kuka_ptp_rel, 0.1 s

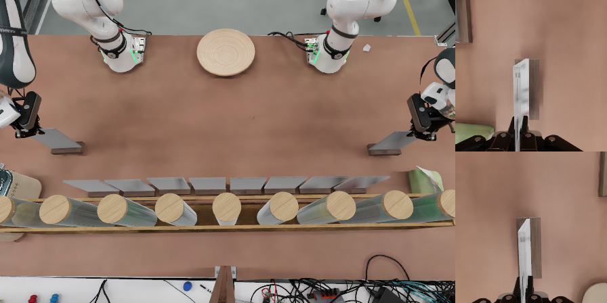R joints 6 -3 -24 -132 0 131 -110, 484 -682 213, 2 1 -100, 100 5 2, 7. L joints 4 -3 13 -132 2 132 106, 487 692 216, 2 1 -100, -100 -2 -2, 7. Camera 874 19 1046, -35 0 -94, -1 100 0

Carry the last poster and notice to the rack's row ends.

R: PTP_REL {A1 0.10, A2 1.29, A3 0.23, A4 1.60, A5 0.57, A6 -0.43, A7 0.10}
R: GRIP(0.2)
L: PTP_REL {A1 -0.05, A2 1.08, A3 -0.16, A4 1.37, A5 -0.27, A6 -0.31, A7 -0.04}
L: GRIP(0.4)
